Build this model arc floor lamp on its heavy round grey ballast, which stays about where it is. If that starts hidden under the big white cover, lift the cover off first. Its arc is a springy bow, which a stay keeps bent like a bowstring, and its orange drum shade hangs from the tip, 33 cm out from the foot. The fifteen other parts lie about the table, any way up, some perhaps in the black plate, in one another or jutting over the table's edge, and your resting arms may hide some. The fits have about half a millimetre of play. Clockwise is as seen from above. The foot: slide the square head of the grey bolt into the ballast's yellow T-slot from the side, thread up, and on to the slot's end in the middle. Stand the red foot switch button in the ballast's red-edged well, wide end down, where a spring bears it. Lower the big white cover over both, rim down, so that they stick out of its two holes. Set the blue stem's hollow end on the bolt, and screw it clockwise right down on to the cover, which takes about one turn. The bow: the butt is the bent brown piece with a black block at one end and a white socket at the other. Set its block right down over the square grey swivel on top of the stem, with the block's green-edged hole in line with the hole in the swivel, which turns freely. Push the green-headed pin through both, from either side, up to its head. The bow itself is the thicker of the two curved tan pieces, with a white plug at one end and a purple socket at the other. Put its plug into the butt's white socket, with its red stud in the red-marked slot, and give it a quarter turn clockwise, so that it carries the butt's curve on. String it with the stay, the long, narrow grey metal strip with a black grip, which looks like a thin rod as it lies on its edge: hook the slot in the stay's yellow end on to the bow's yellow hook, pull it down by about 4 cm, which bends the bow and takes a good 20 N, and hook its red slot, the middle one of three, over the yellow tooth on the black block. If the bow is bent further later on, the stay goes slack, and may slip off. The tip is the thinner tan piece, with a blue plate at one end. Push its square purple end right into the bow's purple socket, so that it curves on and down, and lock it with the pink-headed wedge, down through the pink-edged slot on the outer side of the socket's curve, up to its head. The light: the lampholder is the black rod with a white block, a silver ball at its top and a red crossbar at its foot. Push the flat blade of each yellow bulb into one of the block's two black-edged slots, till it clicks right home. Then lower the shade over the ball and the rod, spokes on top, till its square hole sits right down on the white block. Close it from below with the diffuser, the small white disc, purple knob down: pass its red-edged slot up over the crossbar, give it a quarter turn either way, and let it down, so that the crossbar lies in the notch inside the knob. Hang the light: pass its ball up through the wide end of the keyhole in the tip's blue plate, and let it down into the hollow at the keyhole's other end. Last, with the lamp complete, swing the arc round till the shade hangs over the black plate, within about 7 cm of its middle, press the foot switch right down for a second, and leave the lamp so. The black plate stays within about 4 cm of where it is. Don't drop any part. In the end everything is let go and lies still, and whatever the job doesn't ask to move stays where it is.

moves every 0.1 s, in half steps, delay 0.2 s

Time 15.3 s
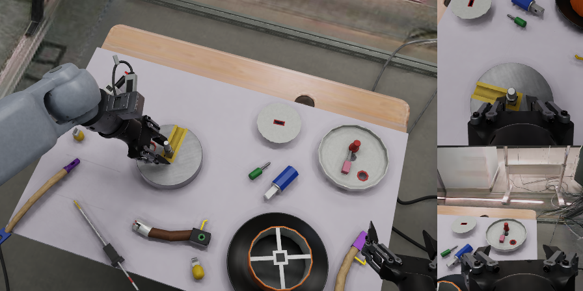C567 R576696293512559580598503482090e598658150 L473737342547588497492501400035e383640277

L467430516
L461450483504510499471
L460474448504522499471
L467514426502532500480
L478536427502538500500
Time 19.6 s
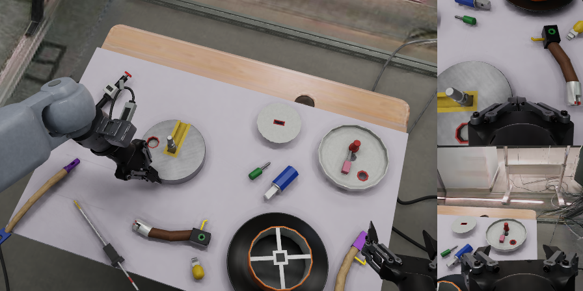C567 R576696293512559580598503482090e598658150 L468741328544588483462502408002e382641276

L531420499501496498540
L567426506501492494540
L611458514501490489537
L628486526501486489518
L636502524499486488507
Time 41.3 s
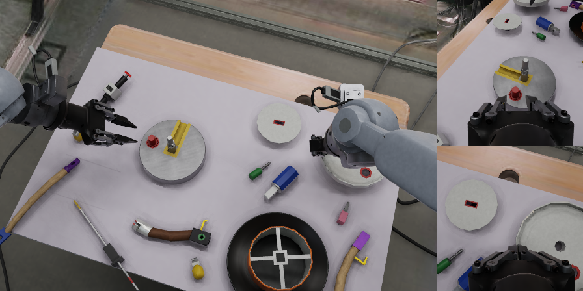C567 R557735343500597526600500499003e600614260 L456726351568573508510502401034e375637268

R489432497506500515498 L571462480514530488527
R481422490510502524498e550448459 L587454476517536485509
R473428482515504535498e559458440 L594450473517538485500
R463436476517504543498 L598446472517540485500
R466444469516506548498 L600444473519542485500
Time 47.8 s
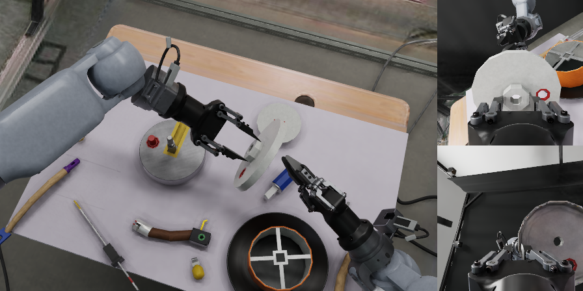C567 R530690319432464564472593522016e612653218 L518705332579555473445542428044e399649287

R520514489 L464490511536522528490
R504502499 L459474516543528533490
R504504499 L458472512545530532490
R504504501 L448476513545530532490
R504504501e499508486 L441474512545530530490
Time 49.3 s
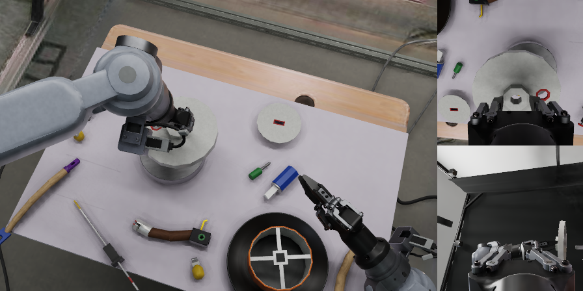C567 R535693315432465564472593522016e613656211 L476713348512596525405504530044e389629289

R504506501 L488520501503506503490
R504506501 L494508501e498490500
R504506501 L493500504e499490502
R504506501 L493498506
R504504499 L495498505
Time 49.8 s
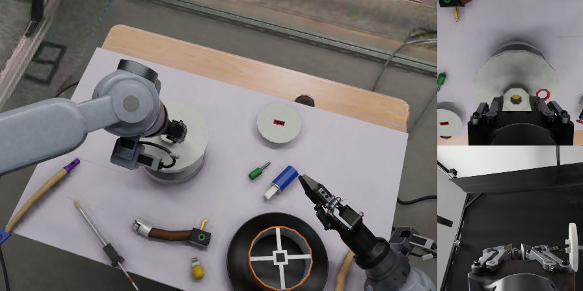C567 R536693315433464565472593522016e612657209 L474718348510596527406500535044e387628288

R502504500 L497498505
R502504501 L497498505
R504506501 L497498505
R504506501 L497498505
R504504501 L497498503
R502504500
R502504500
R502504501
R502504501
R504504501 L500508500498498499490
R504504501 L501518498495500497490
R504504501 L499522496
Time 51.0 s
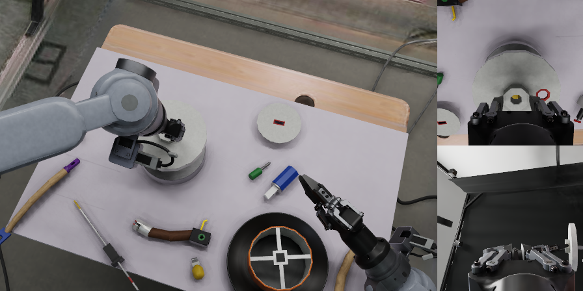C567 R536693315433465565472593522016e612657209 L473718348510596527406500535044e387628288

R502504500 L499524496e504490509
R502504501 L501526496e507488511
R502504501 L498526499
R504504499 L500524498
R504504499 L499526496
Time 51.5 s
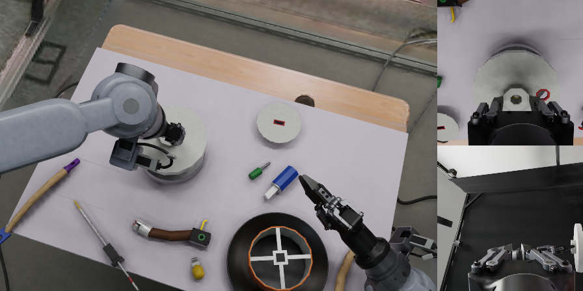C567 R536693315433465565472593522016e612657209 L473723348511596526406502535044e387627289

R502504500 L499520496
R502504501 L499516496e507486511
R502504501 L502512500e507482513
R502504500 L500510500
L502508500
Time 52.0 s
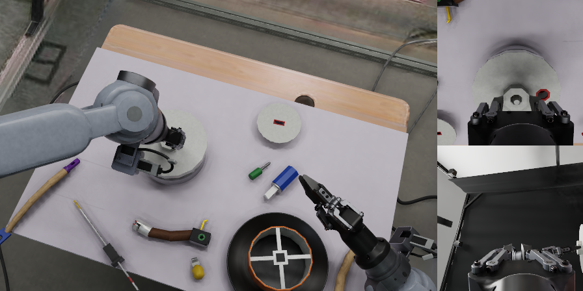C567 R536693315433465565472594522016e612657209 L473727348511596526406502535044e388626290

L502508500
L502508500
L501510498e506490509
L501508498e506488509
hold
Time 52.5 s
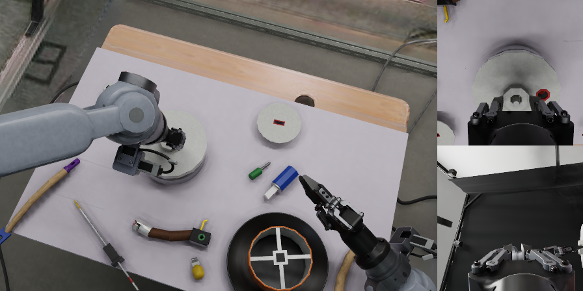C567 R536693315433465565472594522016e612657209 L473729348511596526406502535044e389625291

hold
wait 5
L500504500
L500510500
L498512500
L498510499
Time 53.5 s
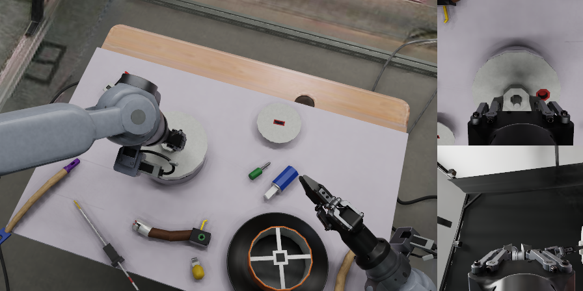C567 R536694315433465565472594522016e612657209 L473730348511596526406502535044e389624292

L498506499
L497506497e504486507
L498506499e504484509
L496504501
L500504502
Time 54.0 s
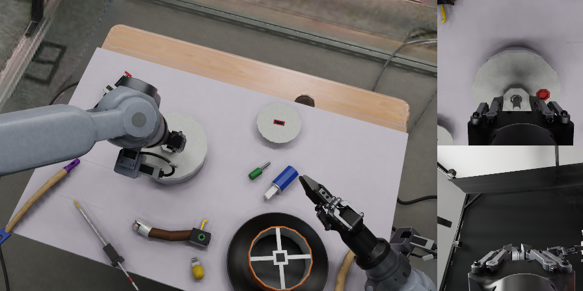C567 R536694315433465565472594522016e612657209 L473732348511596526406502535044e390623292

L502504501
L503504497
L501504494
L499506494e503490505
L497508497e504488507
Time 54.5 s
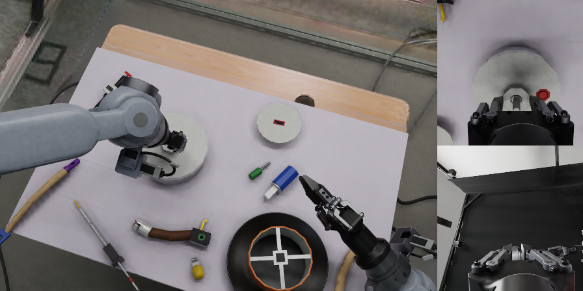C567 R536694315433465565472594522016e612657209 L473732348511596526406502534044e391623293

L498504499
hold
hold
hold
L500508500
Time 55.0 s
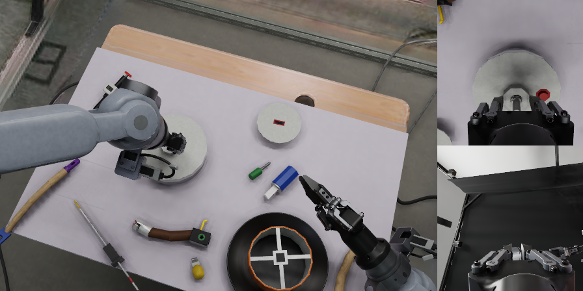C567 R536694315433465565472594522016e612657209 L473733348511596526406502535044e391622294

L500514502
L500520502
L500520500
L500516500
L498510499
L498506499
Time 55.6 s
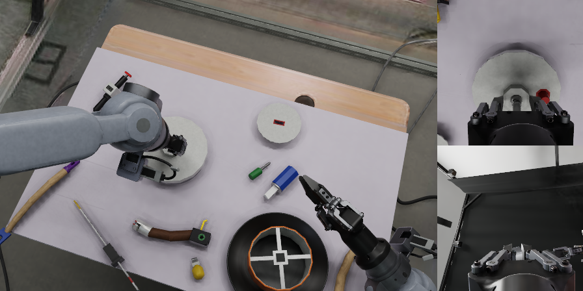C567 R536694315433465565472594522016e612657209 L473737348511596526406502535044e392623294

hold
hold
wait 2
R523500494 L498502500500500500519
R544500487 L500502500500500500519
R561502481 L500502500500500500516
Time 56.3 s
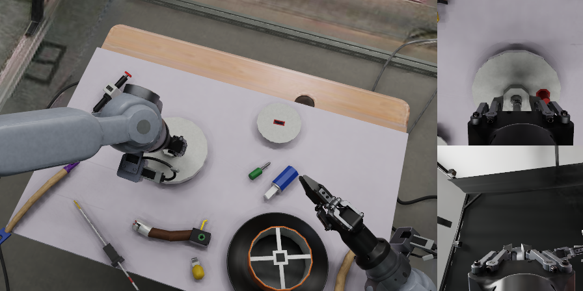C567 R537693314433465565472594522016e613656208 L473737348511596526406502535045e392623294

R563500478 L498500500500500502505
R546500487e506496474 L497490497
R527500493e501502477 L499480494
R512498497 L495460489
R506498499 L493446487
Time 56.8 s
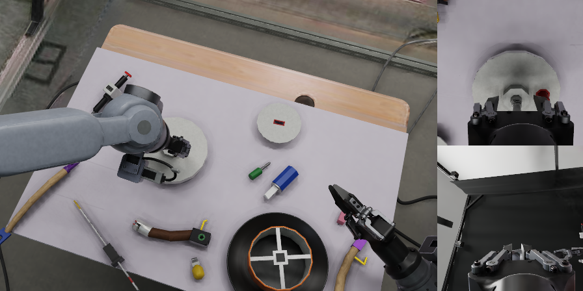C567 R550694310432465565473594522016e615654204 L473736347511596526406501535061e391622294

L508440482503504497491
L523440476503506497491e486470495
L552460469505512497493e506484509
L573480470507518496500
L600508461507524494500
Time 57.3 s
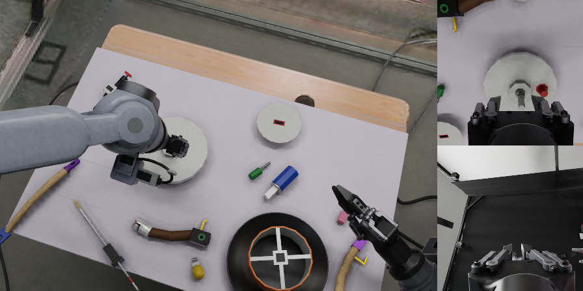C567 R550694310433465565473594522016e615654203 L477723343513595528408501538053e390619294

L614524462511526493500
L621534456511526493500
Re498506490 L620534454509526494500
Re495508489 L616532459509526494500
L613532464509524494500
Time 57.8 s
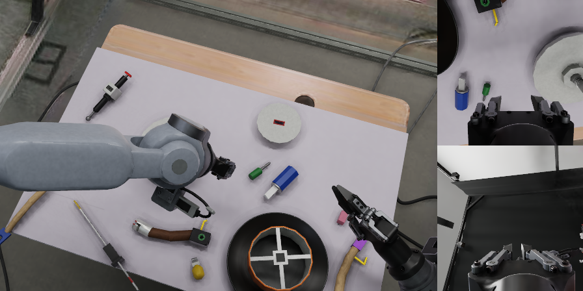C567 R550693310432465565473594522016e615654203 L506728334526591533419502558052e403625300

L593530469507520496500e561546512
L578524475507518496500e551540506
R496502501 L551516483505512497500
L534512489503506497500
L514508497
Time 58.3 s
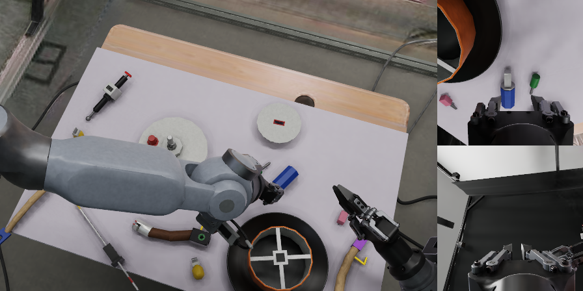C567 R550693310433465565473594522016e615655202 L529733327536587534430501572052e417633305

L504504499
hold
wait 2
L506520507
L514538513
L512544516
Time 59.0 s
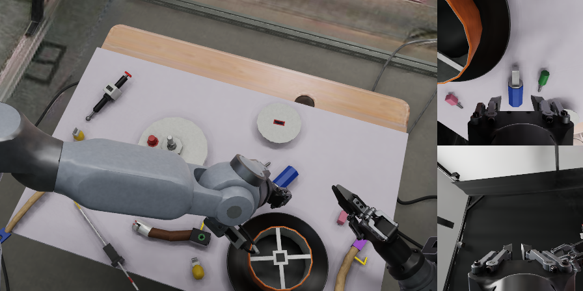C567 R550693310433465565473594522016e614655202 L532735327537586534431501572052e421635305

L513542517
L510534516
L507530513
L504520509
L503514505
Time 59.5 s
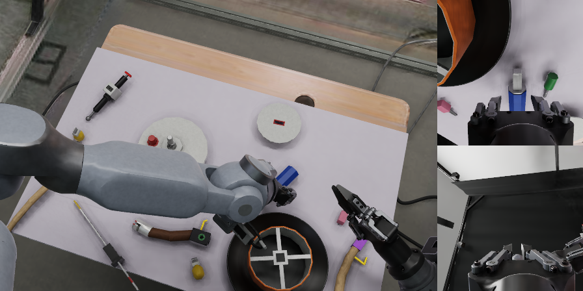C567 R550693310433465565473594522016e614655202 L535744330537587534431501572052e426639305

L501508504500500502460
L500504502500502502460
L498502500498502500460
L498502500500500500471
L496502501500498500471
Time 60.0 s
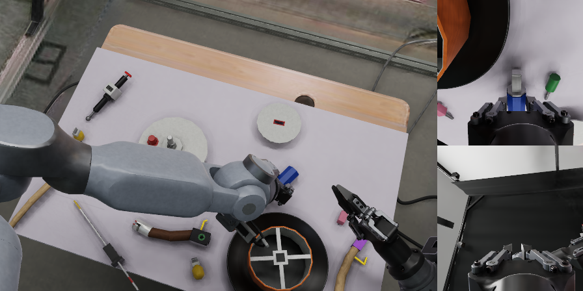C567 R550693310433465565473594522016e614655202 L536746331537587533432501573030e427640305

L496502501500500500471
hold
hold
hold
hold
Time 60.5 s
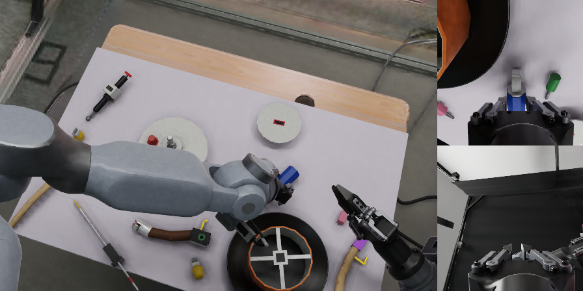C567 R550693310433465565473594522016e614655202 L536746331537587533432501573030e427639305

L496478499
L496456499
L499438502493494498490
L495432505488488495490
L481438513481478490490
L472448513474472488490
L460460520466464486490
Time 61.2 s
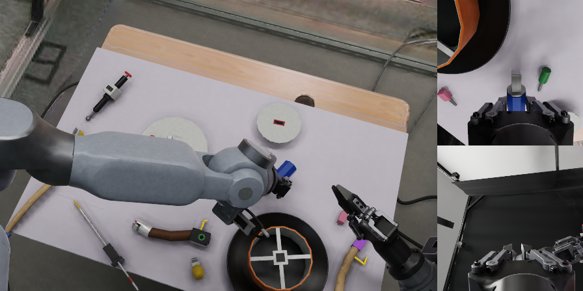C567 R550693310433465565473594522016e614655202 L532735330536589528425510566030e420635305

L453466520459458483490
L447470526457456484490
L446474524457456486490
L447474526459454485490
L445476526459454483490
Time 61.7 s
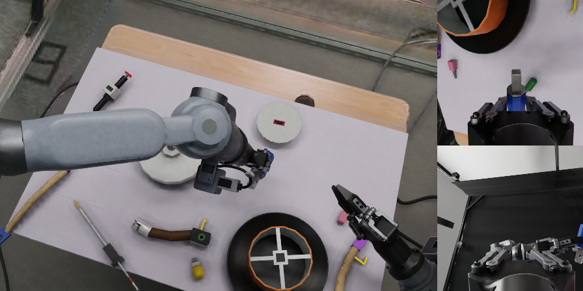C567 R550693310433465565473594522016e614655202 L520727333541591507411539525030e407631301

L443478527457456484490
L443476527457456486490
L445476526457454486490
L445476526457454486490
L440480525457456486490
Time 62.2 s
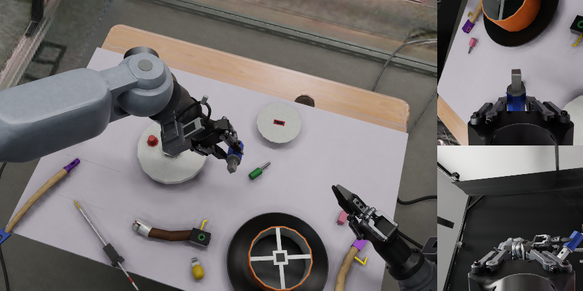C567 R550693310433465565473594522016e614655202 L507720336555583490419550471030e395629295

L443478527457456486490e468506471
L440480525457456486490e470508470
L444478524457454484490
L440480525455454486490
L440480523455456486490
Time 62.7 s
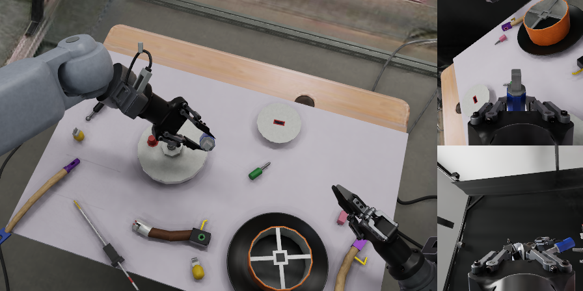C567 R550693310433465565473594522016e614655202 L494714341571568484447538424030e387629288

L444482524460458487490
L446486522462460489490
L460496514470470489490
L468506512478478493490
L479516507483484496490
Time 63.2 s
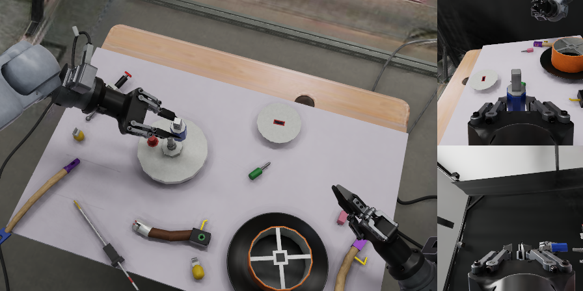C567 R550693310433465565473594522016e614655202 L481709346583554490482510402030e382629282

L483518508488488495490
L493512504495494497490
hold
L504496501
L504496501
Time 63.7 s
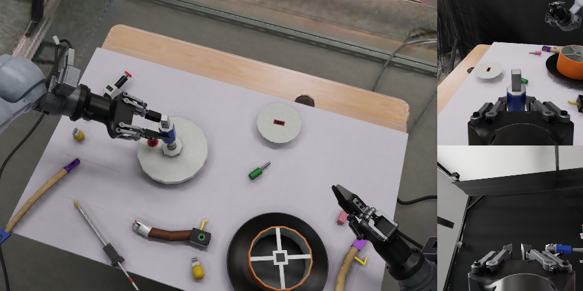C567 R550693310433465565473594522016e614655202 L477713347586551492490501400030e381630281

L504496501
L504496501
L504496501
L504496501
L502496501
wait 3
L500504502
L499510502
L498514500
L498516499
L500518498
